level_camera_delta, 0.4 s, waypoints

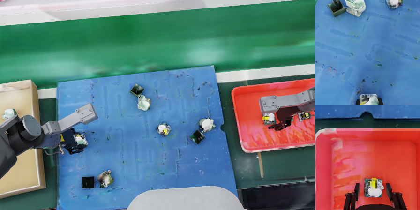R 363 1061 299, -34 94 -4, -10 1 100, 53. L -244 1056 225, 31 94 14, 43 -1 -90, 37. Camera 1085, 0 95 31, 100 0 0

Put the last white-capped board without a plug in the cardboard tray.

R500480500500500500501 L500479500500500500463
